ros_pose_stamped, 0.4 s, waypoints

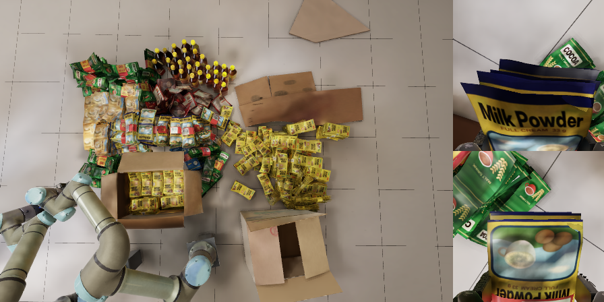R 483 405 273, -7 15 -99, -94 -34 1, 77. L 467 455 265, 16 -42 -89, 94 35 0, 77. Camera 424 -480 1550, 10 -2 -100, -21 -98 0
right_pose: {position: {x: 0.4835, y: 0.4055, z: 0.2733}, orientation: {x: -0.815, y: 0.573, z: 0.071, w: 0.043}}
right_gripper: {position: 0.0766}
left_pose: {position: {x: 0.4666, y: 0.4550, z: 0.2648}, orientation: {x: 0.554, y: 0.799, z: -0.132, w: 0.192}}
left_gripper: {position: 0.0766}

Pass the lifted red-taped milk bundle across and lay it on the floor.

right_pose: {position: {x: 0.4844, y: 0.4037, z: 0.2848}, orientation: {x: -0.815, y: 0.573, z: 0.071, w: 0.044}}
right_gripper: {position: 0.0876}
left_pose: {position: {x: 0.4656, y: 0.4549, z: 0.2548}, orientation: {x: 0.554, y: 0.799, z: -0.133, w: 0.193}}
left_gripper: {position: 0.0371}
